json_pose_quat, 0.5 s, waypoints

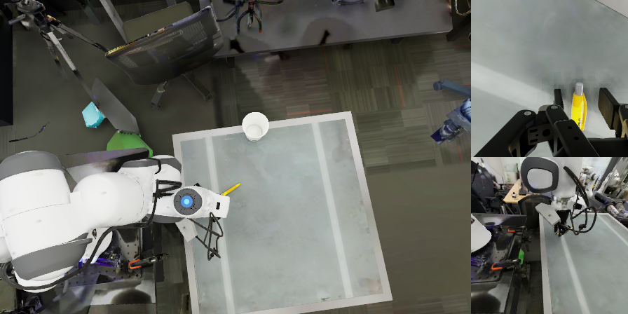R 410 55 15, 8 3 -100, -44 90 -1, 40. Camera 496 -25 1256, 2 18 -98, 99 -12 0
{"arm": {"position": [0.410, 0.055, 0.015], "rotation": [0.043, -0.227, 0.973, 0.006], "gripper": 0.040}}

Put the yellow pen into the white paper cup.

{"arm": {"position": [0.412, 0.056, 0.013], "rotation": [0.044, -0.227, 0.973, 0.009]}}
